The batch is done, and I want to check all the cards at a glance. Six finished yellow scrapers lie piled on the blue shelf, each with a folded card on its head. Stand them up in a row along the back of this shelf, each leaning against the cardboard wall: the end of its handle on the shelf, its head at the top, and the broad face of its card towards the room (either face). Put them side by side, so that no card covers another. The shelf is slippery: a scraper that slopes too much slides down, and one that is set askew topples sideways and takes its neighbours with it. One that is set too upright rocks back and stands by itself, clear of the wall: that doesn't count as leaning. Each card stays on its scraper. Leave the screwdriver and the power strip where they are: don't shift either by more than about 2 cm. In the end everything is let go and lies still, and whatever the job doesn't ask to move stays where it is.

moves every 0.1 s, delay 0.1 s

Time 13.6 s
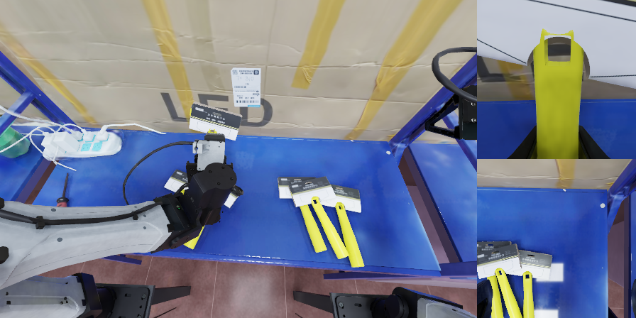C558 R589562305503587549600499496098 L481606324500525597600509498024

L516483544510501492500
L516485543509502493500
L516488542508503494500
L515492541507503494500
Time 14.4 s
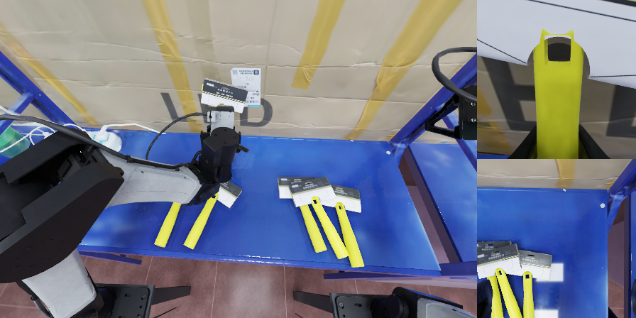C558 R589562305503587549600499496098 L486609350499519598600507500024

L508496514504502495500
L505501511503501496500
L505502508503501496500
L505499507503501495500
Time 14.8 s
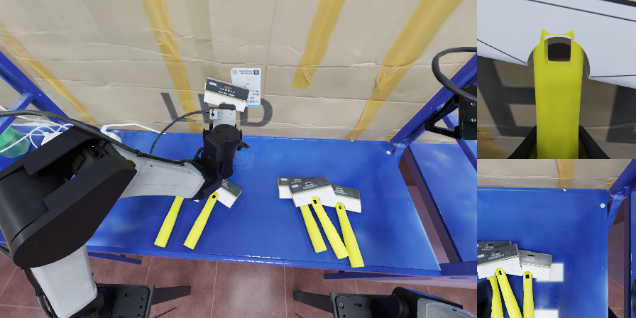C558 R589562305503587549600499496098 L487612353500520598600507498024

L505498506503500495500
L505496506504500495500
L505496505503500495500
L504499504503500495500
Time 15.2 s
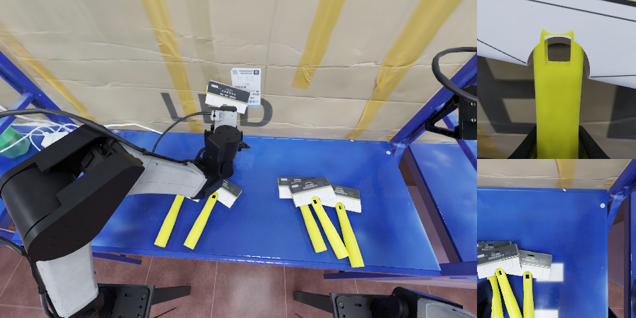C558 R589562305503587549600499496098 L488614354500521598600508498024

L503498504502500495500
L503500504502500495500
L503500504501500494500
L504499503502499494500
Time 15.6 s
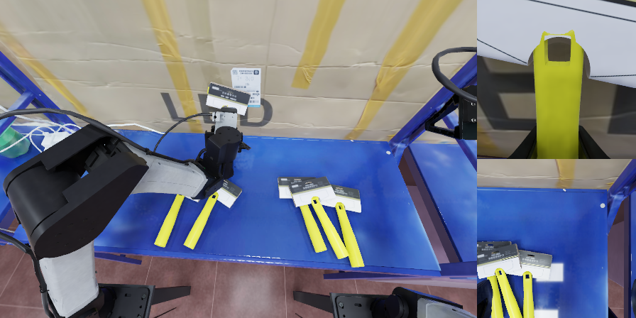C558 R589562305503587549600499496098 L488616354501522597600509497024

L504497503502499494500
L504496503503499495500
L504495503503499495500
L503496503503500495500
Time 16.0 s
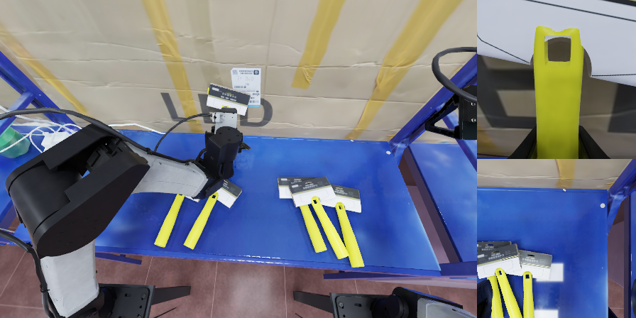C558 R589562305503587549600499496098 L488617354501523597600508497024

L503496503503500495500
L503496503503500495500
L503496503503500495500
L503496502503499495500
L503496502502499496500
L502496502502500497500
L502496501501500497500
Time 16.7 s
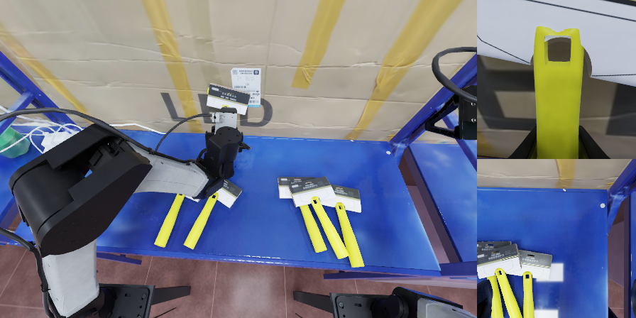C558 R589562305503587549600499496098 L488617355501522598600506498024

L502496501
L502496501
L502496501
L502496501
L501496501
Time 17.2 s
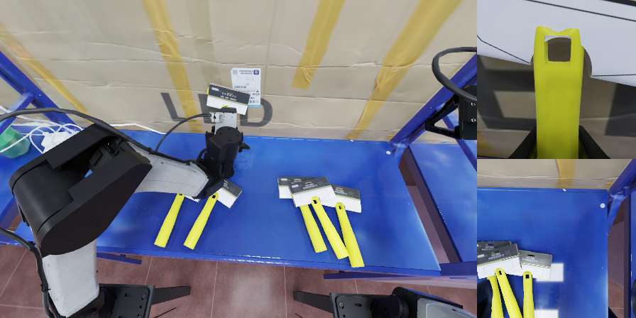C558 R589562305503587549600499496098 L488617355501522598600505497024

L501497501
L501497501
L500497501
L500497501
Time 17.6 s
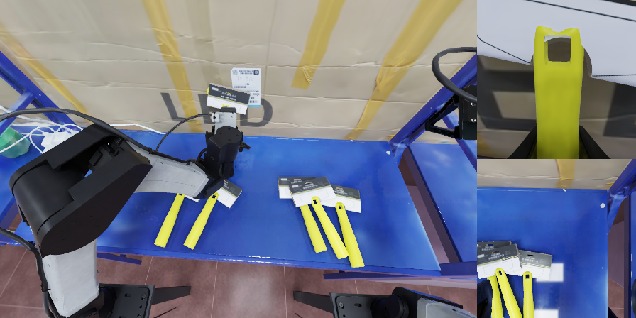C558 R589562305503587549600499496098 L489617355502522598600504497024

L500497501
L500497501
L500497501
L500497501
L500497501501499500536
L500498500501499500536
L499499500501499500521
L498502498
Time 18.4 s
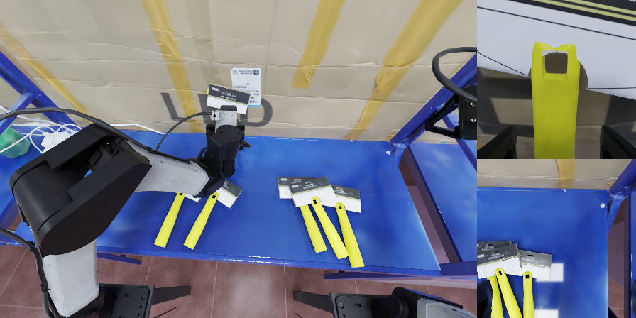C558 R589562305503587549600499496098 L489615355502521598600503497059

L498503498
L498504498
L498502490
L498501482
L497498472
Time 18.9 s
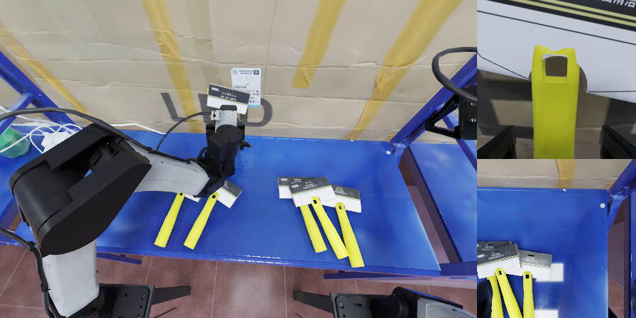C558 R589562305503587549600499496098 L489615355502520598600502498060

L496494464
L497482458499500500500
L496473456498500500500
L493475459
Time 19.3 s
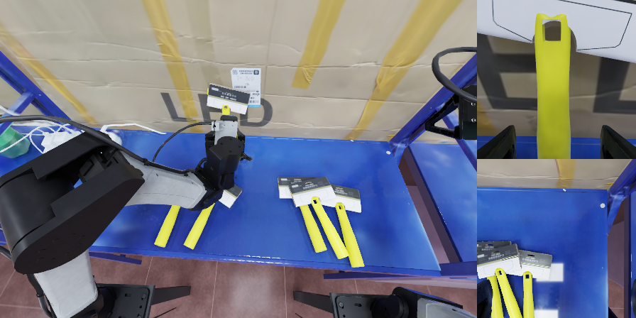C558 R589562305503587549600499496098 L489615346503522597600504496060

L489483457490501503495
L485494455483503506495
L484502463483503507495
L484506461480505507495
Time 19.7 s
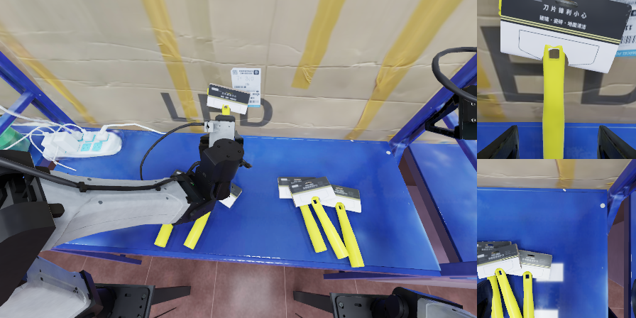C558 R589562305503587549600499496098 L488604335506527596600501493055

L484514456476507509495
L483517449472509511495
L483514446471510510495
L483516446470510510495
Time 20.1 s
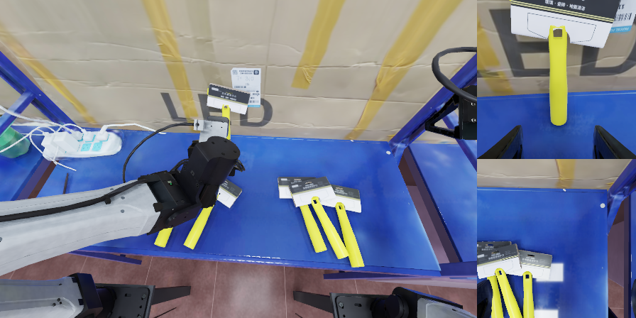C558 R589562305503587549600499496098 L485602325511544589599503487049

L483518446470510510495
L482521444470511510495
L481522443470511510495
L481522443470511509495
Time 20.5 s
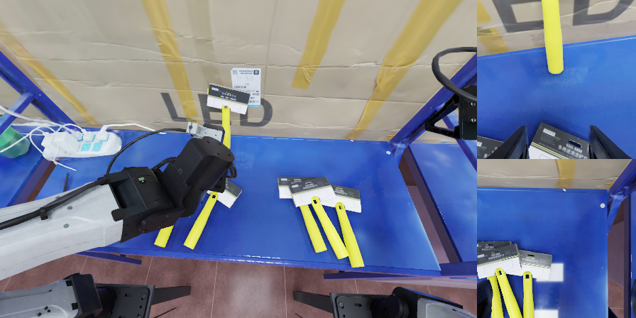C558 R589562305503587549600499496098 L482604312515566574597504477042

L482521446472510508495
L484517456478508507500
L486514461481507506500
L488510466484506505500
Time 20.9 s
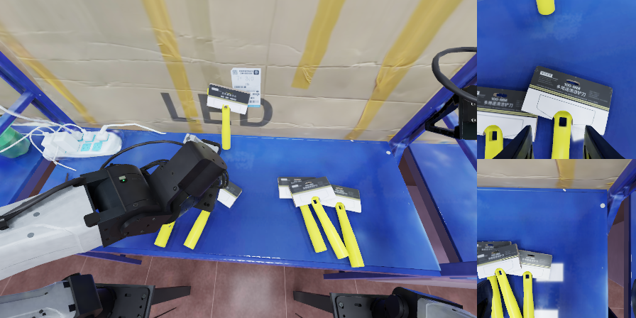C558 R589562305503587549600499496098 L478608301516582555595503468037

L489507469486505504500
L490505472488505504500
L491504477491504503500
L492503479492504503500
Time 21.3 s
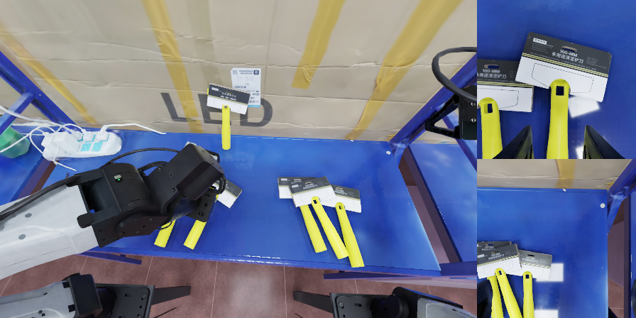C558 R589562305503587549600499496098 L476611295516589544593501464037

L492502481493503503500
L491502481493503503500
L492502482493504503500
L492501482494504502500
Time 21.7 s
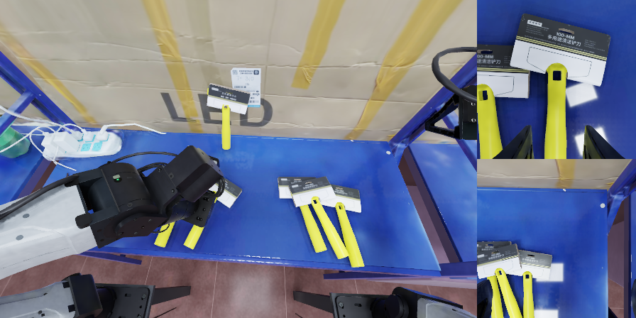C558 R589562305503587549600499496098 L476612292516591538593500462037

L492500485495503502500
L493499488497503502500
L493500490498502503500
L493500491498502503500
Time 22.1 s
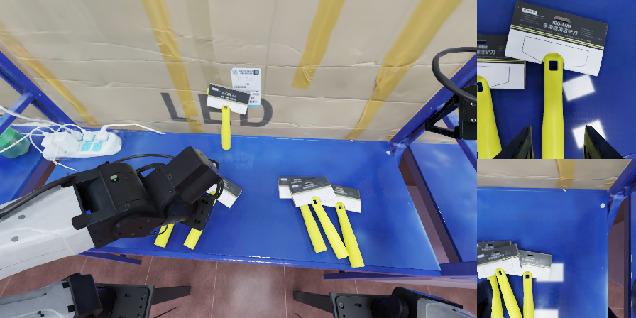C558 R589562305503587549600499496098 L475612290517592534592498461037

L493500491498502503500
L493499492499502502500
L494499492499502502500
L494499492499502502500
L494499492499502502500
L494499492499502502500
L494499492499502502500
